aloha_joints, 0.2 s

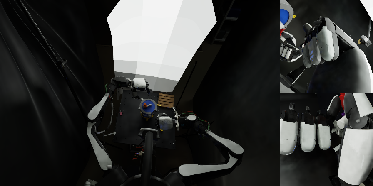R joints -22 -48 56 -92 56 -51, 382 -90 132, 21 19 -96, 35 -93 -11, 10, tips 39 90 66, 41 54 70, 22 74 4, 36 74 -10, 49 73 -28. L joints 0 -82 117 -81 63 145, 531 54 205, -40 -45 -80, 51 -83 21, 64, tips 22 -115 86, 21 -25 88, 23 -73 23, 40 -70 13, 57 -68 2. Camera -108 38 1168, 56 4 -83, 11 -99 3
[-0.006, -1.432, 2.049, -1.412, 1.108, 2.528, 0.68, 0.022, -0.115, 0.086, 0.021, -0.025, 0.088, 0.023, -0.073, 0.023, 0.040, -0.070, 0.013, 0.057, -0.068, 0.002, -0.386, -0.841, 0.985, -1.612, 0.973, -0.890, 0.11, 0.039, 0.090, 0.066, 0.041, 0.054, 0.070, 0.022, 0.074, 0.004, 0.036, 0.074, -0.010, 0.049, 0.073, -0.028]

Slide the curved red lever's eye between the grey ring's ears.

[-0.006, -1.432, 2.049, -1.412, 1.108, 2.528, 0.75, 0.022, -0.115, 0.086, 0.021, -0.026, 0.088, 0.023, -0.073, 0.023, 0.040, -0.070, 0.012, 0.057, -0.068, 0.002, -0.379, -0.847, 0.981, -1.614, 0.953, -0.886, 0.00, 0.039, 0.090, 0.066, 0.041, 0.054, 0.070, 0.022, 0.074, 0.004, 0.036, 0.074, -0.010, 0.049, 0.073, -0.028]
